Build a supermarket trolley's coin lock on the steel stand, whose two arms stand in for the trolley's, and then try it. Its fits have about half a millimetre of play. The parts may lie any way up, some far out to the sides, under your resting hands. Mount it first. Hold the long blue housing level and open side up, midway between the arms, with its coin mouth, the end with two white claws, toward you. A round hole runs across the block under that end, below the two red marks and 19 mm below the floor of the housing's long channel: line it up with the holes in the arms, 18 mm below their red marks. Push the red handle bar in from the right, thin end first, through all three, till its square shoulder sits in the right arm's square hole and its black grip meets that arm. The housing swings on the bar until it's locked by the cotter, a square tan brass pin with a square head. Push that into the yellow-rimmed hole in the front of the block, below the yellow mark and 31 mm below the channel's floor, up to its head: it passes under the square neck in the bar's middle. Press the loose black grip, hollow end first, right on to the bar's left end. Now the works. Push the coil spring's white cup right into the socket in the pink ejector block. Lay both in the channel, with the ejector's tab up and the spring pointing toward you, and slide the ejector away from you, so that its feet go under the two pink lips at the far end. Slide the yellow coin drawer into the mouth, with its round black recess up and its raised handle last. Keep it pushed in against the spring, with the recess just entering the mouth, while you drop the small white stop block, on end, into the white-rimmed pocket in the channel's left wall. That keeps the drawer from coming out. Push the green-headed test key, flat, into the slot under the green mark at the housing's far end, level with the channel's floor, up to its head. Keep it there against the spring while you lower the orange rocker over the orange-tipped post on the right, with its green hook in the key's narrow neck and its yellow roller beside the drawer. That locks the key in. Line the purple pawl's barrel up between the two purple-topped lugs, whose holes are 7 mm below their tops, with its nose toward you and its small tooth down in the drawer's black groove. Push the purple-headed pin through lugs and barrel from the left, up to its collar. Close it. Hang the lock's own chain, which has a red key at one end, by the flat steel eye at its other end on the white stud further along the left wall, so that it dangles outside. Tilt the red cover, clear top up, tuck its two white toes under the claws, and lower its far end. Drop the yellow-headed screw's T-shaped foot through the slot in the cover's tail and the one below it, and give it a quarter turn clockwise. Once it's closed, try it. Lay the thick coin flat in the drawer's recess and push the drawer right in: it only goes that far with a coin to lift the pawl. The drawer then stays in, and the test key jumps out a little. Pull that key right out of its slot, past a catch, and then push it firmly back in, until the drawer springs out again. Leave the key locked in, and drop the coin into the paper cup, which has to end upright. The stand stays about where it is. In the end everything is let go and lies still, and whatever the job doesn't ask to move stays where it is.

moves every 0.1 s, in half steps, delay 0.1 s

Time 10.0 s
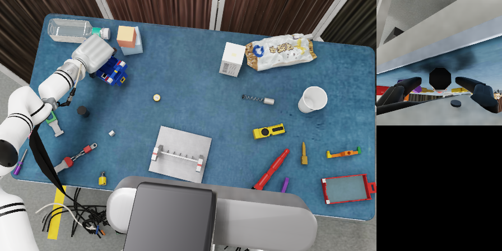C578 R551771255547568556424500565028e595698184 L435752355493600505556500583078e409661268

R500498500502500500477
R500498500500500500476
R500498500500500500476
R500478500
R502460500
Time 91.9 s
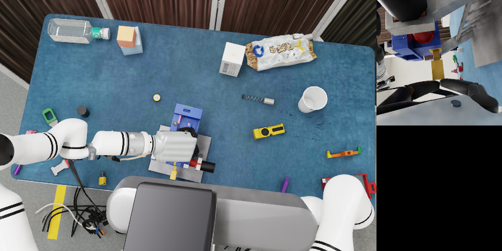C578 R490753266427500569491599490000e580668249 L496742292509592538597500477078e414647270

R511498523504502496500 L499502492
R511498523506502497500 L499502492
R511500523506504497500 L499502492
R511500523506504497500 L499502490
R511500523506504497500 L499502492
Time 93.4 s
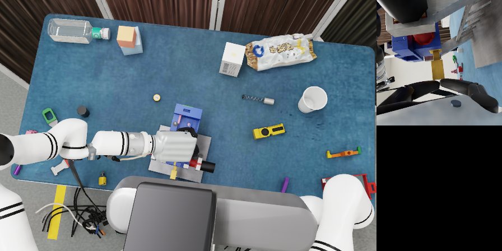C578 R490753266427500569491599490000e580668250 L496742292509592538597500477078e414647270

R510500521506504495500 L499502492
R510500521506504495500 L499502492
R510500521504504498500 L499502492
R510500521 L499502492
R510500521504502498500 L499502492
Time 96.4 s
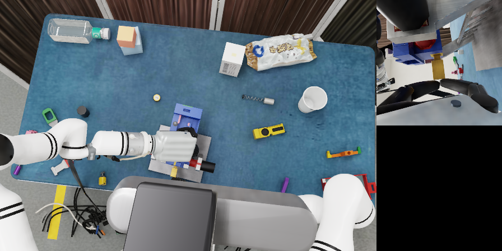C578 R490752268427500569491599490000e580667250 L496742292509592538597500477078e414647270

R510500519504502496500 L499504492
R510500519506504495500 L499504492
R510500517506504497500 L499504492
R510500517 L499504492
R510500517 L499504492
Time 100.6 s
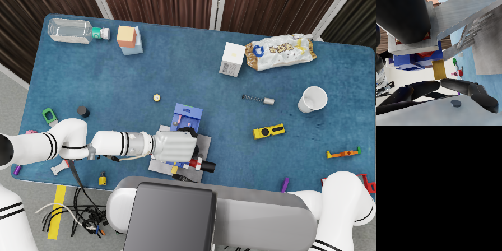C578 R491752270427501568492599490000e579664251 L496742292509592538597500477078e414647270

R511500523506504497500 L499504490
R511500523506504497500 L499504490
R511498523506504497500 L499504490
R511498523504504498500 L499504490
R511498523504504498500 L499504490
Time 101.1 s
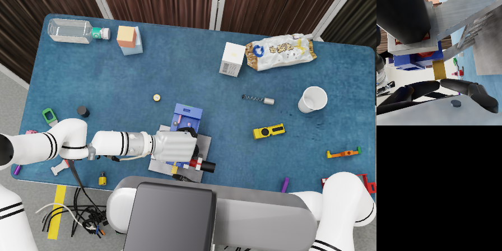C578 R491752270427500569491599490000e579664251 L496742292509592539597500477078e414647270

R511498523506502495500 L499504490
R508500517506502495500 L499504492
R507500511506504497500 L499502494
R505500506504504498500 L500502496
R502500500 L502500498
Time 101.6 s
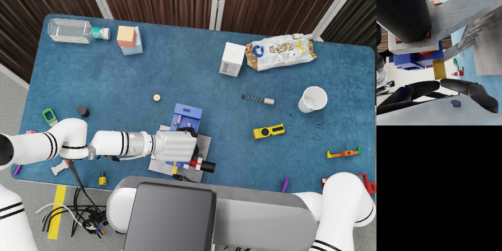C578 R491752270428500569492599491000e580665250 L496742292509592538597500477078e414646270

R501500494 L502500500498500500528
R499500488 L502500500500500500528
R524502475496494498500 L494472501500496500514
R549502465490488499500 L487442505500492500500
R542502477492494499500 L491452511502494498500
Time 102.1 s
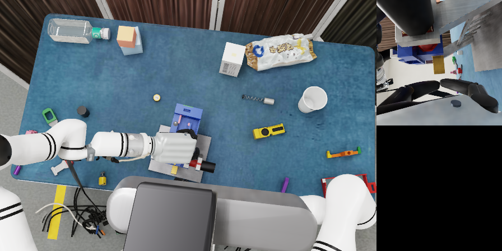C578 R496753266425503567494599489000e581662249 L495737290508593536598500479095e413644269

R543494485492492499500 L479484528500486498500
R555486486490488499500 L464504540496478498500
R572484492489490495500 L457506551496472498500
R546488493494492497500 L474502535500482500500
R545496503494492497500 L470506535500482500493
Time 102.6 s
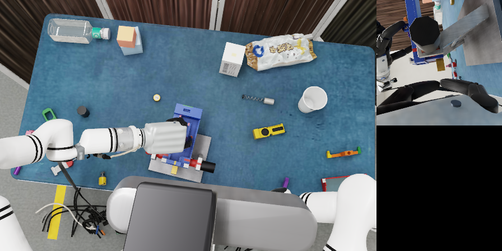C578 R508751263421509561497598482000e580646249 L490736296505594534600498491096e409642266

R559498510490488497500 L451512548498474500492
R574498518489486495500 L436518559496468500500
R557504526489486495500 L424524558496466502490
R540510536489486495500 L434518545496470500491
R528510533491486495500 L442514542496472498500
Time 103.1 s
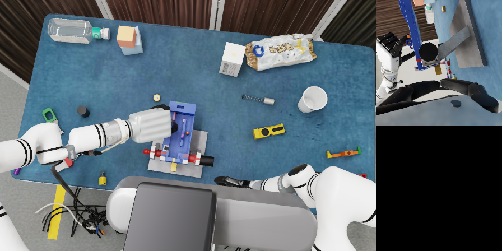C578 R522751268416516552503596474000e570638252 L479739305500595531599496512086e403645264

R511502527494490497500 L426520546496470502490
R494494521496494498500 L413526550496468504490
R488492517498494498500 L407530548497466506495
R493496509 L398534545495466509488
R496498500 L391538538493466509489
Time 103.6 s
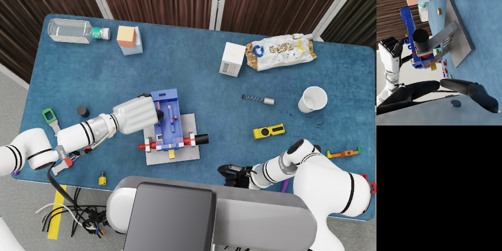C578 R523751275413521545507595470000e562640256 L468741312499596527594491534072e397648261

R498498496 L387542534493466511493
R498498496 L379546531491464511486
R500500500 L500500500500500500489
L500500500500500500500
L471510515500492502500
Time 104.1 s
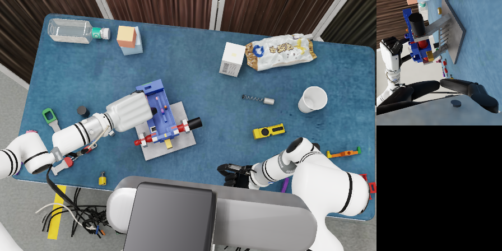C578 R523751275413521545508595471000e562640256 L464741314500596527591489540053e395649259

R500500496 L490502505
R500500496 L496498504
L494498505
L496498504
L495476507500498500496
L495454507
L495440507502494498500
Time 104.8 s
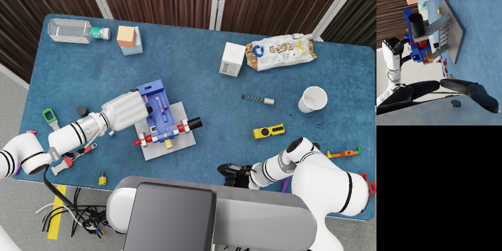C578 R523751275413521545508595470000e562640256 L463739313500597525590489541051e394648258

L494440503497492492500
L492468497492484483500
L489492495491478477500
R495498529508496503500 L493508487485476473500
R490498559519492506500 L495506490487478473500
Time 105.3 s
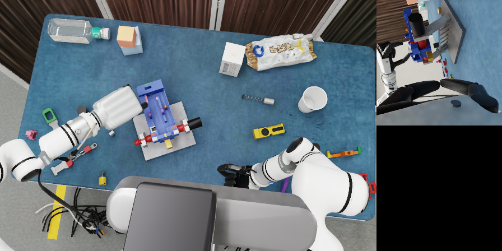C578 R523751276413520544507596472000e562641256 L462732311513597519581479554050e390644254

R493498549515494504500 L496502496492486483500
R493496547513494505521 L494502497492486485500
R488496560519492506521 L496502496492484483500
R490496572523492506513 L493506493490484481500
R488496572521492506531 L493504493490482479500
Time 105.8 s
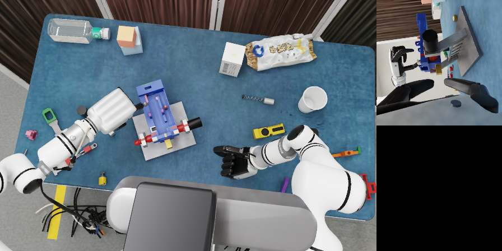C578 R521750292409508541504599488015e563647257 L462733308527595512569472566050e387651251

R484496572519490506530 L493506493492480479500
R484496558515492506515 L495506494492484483500
R470498539510496503505 L493506493490482479500
R457498531506498501500 L491506491487478473500
R466496520 L491510489485476471500
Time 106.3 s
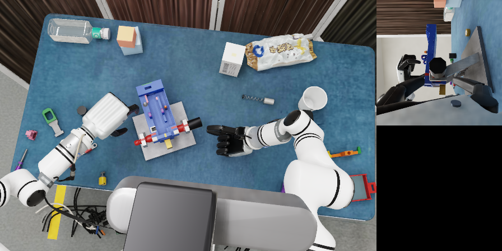C578 R516750304407501537501600498040e562654258 L461734306542590510554467578050e384658248

R487496507 L493508489487476473500
L493508489487476473500
L493510487485476471500
L491510489485476471505
L491510489485476473505
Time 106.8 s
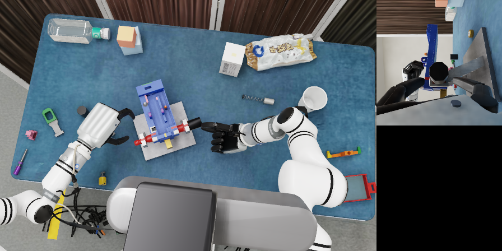C578 R514750305407500537500600499040e560655258 L460737301562578509528468590050e381669242

L491510489487476473500
L491510487487476471500
L491512487485476473500
L489512487485476473500
L491510487485476471500
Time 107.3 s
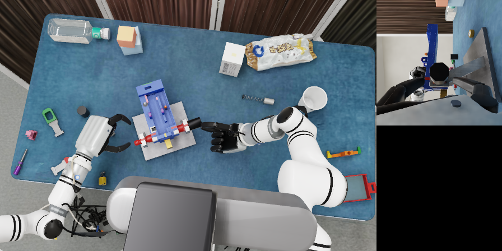C578 R513750305407500537500600500040e560655258 L459739297579559514499478597050e381681233

L490514485485476473500
L490514485485476473500
L490514485485476473500
L493512487485476473500
L497514488485478475500
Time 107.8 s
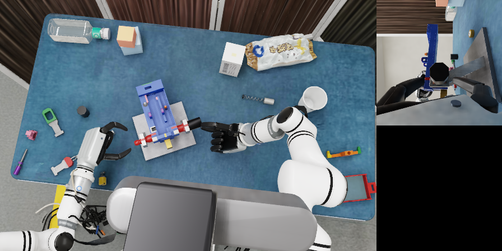C578 R513750305407500537500600500040e560655258 L458741293588540525475494597050e383690225

L506514495490486485500
L510512503495494494500
L509510507
L507508507
L509508507498498500500
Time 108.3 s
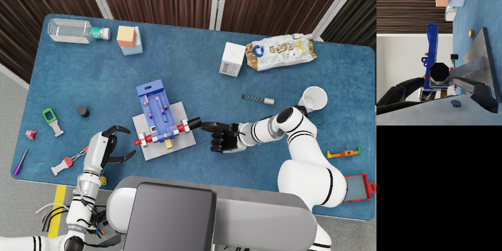C578 R513750305407500537500600500040e560654258 L461743293589535529469500595050e386695222

L509510507
L507510505
L500506504
L496504504
L494504503
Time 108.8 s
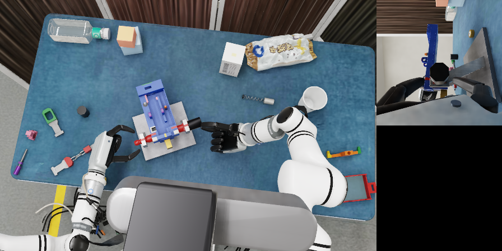C578 R513750305407500537500600500041e560654258 L463744293589534529469501595050e387697223

L494504503
L494504503
L494504503
L494504503
L494502503
L496502502
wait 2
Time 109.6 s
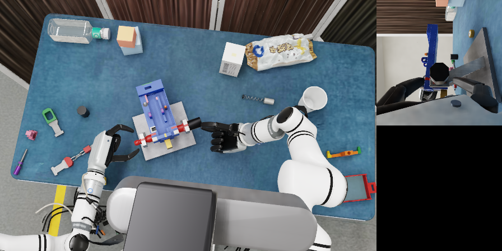C578 R513750305407500537500600500041e560655259 L462745294589535529469501595050e388697223

hold
R492502505 L508504501500498500500
R485502508 L516506502
R480500504 L521506504
R482500504 L515504504
R488502501 L508502503
R490502501 L508504503
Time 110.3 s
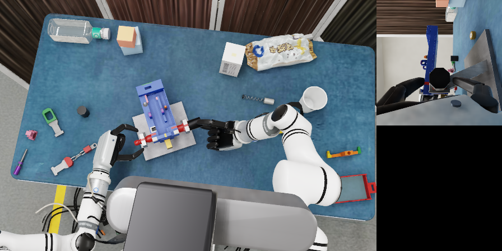C578 R510750307407500537500600500041e558655259 L466746294589535530468501595050e390700224

R486502503 L512506503502498500500
R484500504 L514504502
R490500499 L510502501
R496502498498498500460 L504500502500500500460
R498502498498498500460 L500500500500500500460
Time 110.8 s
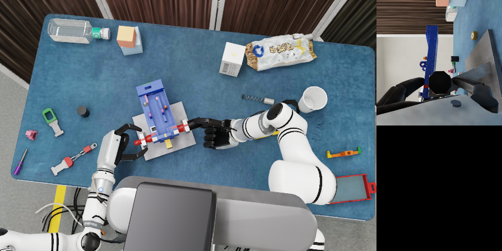C578 R508750308407500537500600500028e556656259 L468747295589535530468500595036e393702224

R500502498500498500476 L500498500500500498468
R500502498500500502476 L500498500500500498468
R500502498500500502476 L500498502500500500468
hold
hold
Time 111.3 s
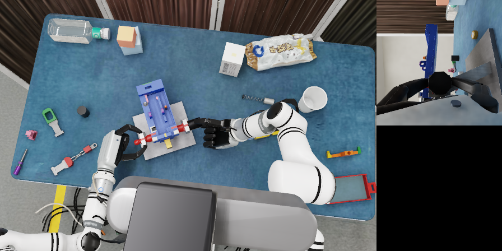C578 R508749308407500536500600500028e556657259 L468747295589535530468500595036e392702224

hold
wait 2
R501502490500504500490 L502498500500502498490
R502502484500506500490 L504498498500506498490
R511502471498512498490 L509498493502514500490
R516502462498514498490 L513498491502518500490
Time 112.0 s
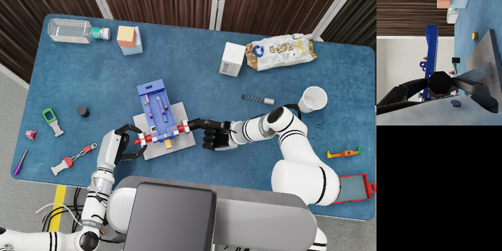C578 R508749307409499540499600501028e558654259 L468747295590534528470501595036e392701225

R513502468498510498490 L513498493500514500490
R511502473498508500490 L511498493500510500490
R509502473498506500490 L511498493500510500490
R509502473498506500490 L511498493500510500490
R507502475498504500490 L509498493500510500490
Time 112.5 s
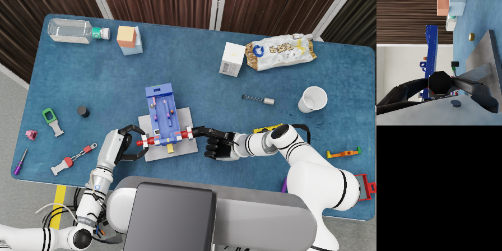C578 R511749301414499550500600501028e563647257 L470747293592535519480501598036e389697228

R506502477498504500490 L509498493500510500490
R504502477498504500490 L509498493502508500490
R506502477498504500490 L509498493502508500490
R504502479 L509498493500508500490
R500502486 L508498495
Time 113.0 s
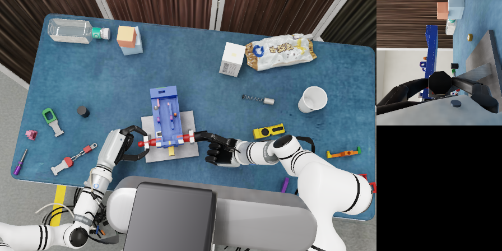C578 R513749299416499554500600501028e566645256 L471747292593535514485500599036e388695229

R499502490 L506498495
R499502490 L506498495
R499502490 L506498495
R499502490 L506498495
R499502490 L506498495
R499502490 L506498495
R499502490 L506498497
R499502492 L506498497
R499502492 L504498498
R499502492 L504498498
R499502492 L504498498
R499502492 L504498498
R499502492 L504498498
R499502494 L504498500
R499502494 L504498500
R499502494
R499502494
R499502494
R499502494
R505502487498502500490 L508498495500502500490
R510502479498506500490 L513498493500506500490
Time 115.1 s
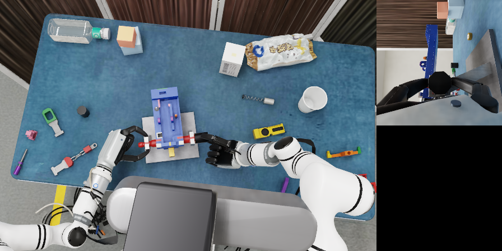C578 R513749297416499554500600500028e568645255 L471747292593535512487500599036e388694230

R512502466498512500490 L515498490500512498490
R512502459498518500490 L513498489502518500490
R511502449498522500490 L511498487502522502490
R512502442498524500490 L510498485502526502490
R510502445498524500490 L508498485502524502490
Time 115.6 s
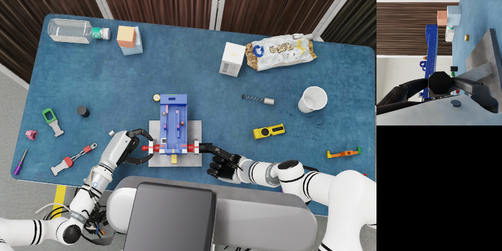C578 R517749287426499567500600500028e581647249 L475747288594534496503502600036e387690234

R507502453498522500490 L507500489504520502490
R504502463498518500490 L503500494502516502490
R502502478498510500490 L500500498502508502490
R500502480498508500490 L498500498502506502490
R500502480498510500490 L498498498502508502490
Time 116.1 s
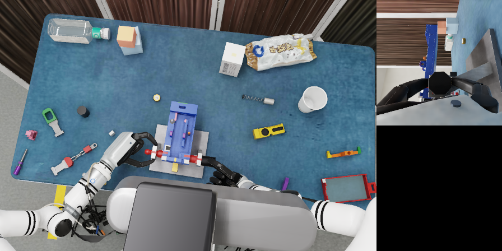C578 R518749280434500575500600501028e594655239 L477747285593534485515501599037e386686239

R500502480498508500490 L498498498502508502490
R500502482498508500490 L498500500502506500490
R500502484498508500490 L500500500502504500490
R500502484498508500490 L498500500502504502490
R500502482498508500490 L498498500502506502490
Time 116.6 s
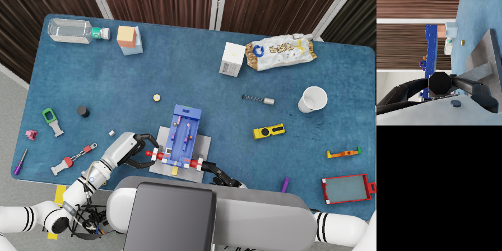C578 R518749276439500580500600501028e597661235 L478747284592534479522501598037e386684241

R499502488
R499502494 L496500504
L497500506
L497498506
L497498506
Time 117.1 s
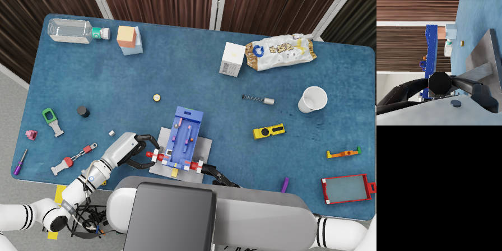C578 R518749274441500581500600500028e598664234 L478747283591534477524501597037e386683242

L497500506
L497500506
L497498506
L497498506
L497500506
L497500506
L497498506
L497498506
L497500506
L497500506502498500524
L497498506502498500524
L497498506502498500520
L491502511502496500506
L489502511
L489502511
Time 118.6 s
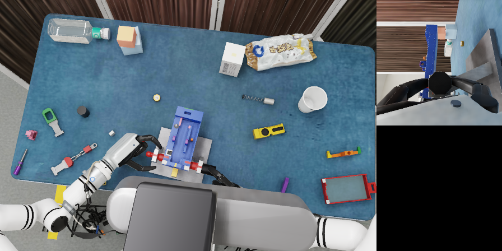C578 R518749274441500581500600500028e598664234 L479746282591533476525500597049e386683242

L487502511
L460494520502496504500
L433486527503498506500
L441488528505496508500
L443500534510500519500
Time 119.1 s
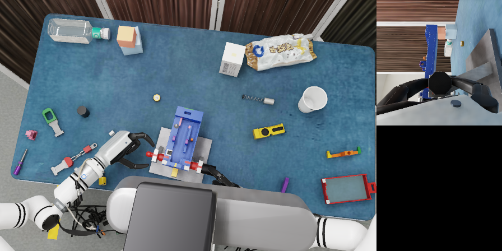C578 R518749274442500581500600500028e598664234 L471745285590536476526500597049e384678242

L436504541513504527500
L446504538510500521500
L448506538511502523500
L440510545513504531500
L430508556518504536500
